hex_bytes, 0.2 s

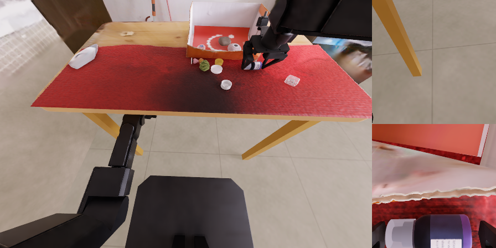R 250 269 407, -2 98 22, 100 1 6, 74. L -220 496 407, -3 50 87, 99 15 -5, 99. Base. Camera 286, 0 86 50, 100 0 0

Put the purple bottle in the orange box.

8008008008008027F8905800800800800800800024800800800
